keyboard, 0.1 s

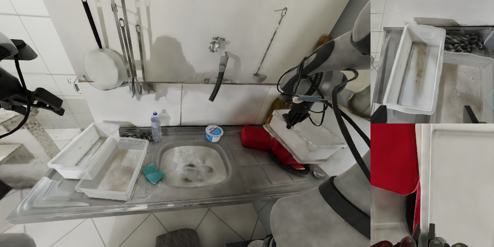R 604 410 565, 14 99 4, 99 -14 6, 12. L -407 228 328, -6 87 49, 100 1 10, 89. Camera 627, 3 60 80, 100 -5 0

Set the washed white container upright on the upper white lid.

R> s1 x7
